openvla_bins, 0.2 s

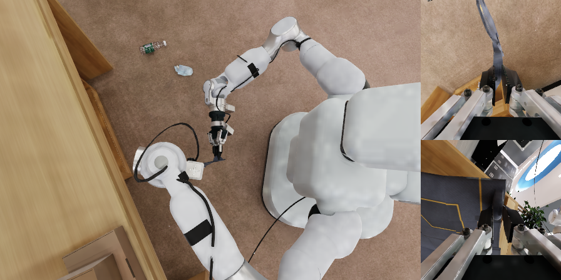R 29 73 980, 1 98 -20, 64 -16 -75, 12. L -129 92 800, -14 15 98, -19 97 -17, 11. Camera 1441, 0 -18 -98

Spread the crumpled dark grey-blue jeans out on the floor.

132 117 120 150 134 143 0 127 118 131 144 129 120 0
